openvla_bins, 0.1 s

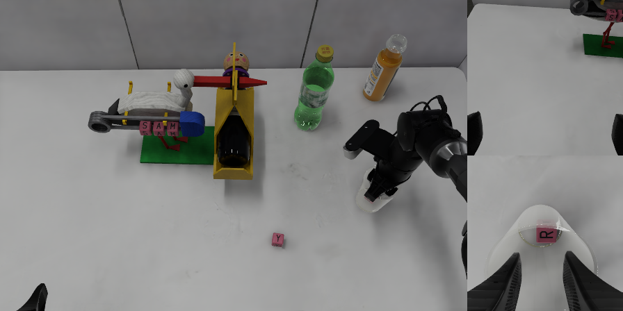R 287 54 860, 0 43 90, 69 -65 31, 31. L -322 196 619, 0 -46 89, 100 -5 -3, 99. Camera 879, 0 -46 -89

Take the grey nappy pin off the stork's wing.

128 125 120 129 128 130 79 131 118 136 128 137 117 255
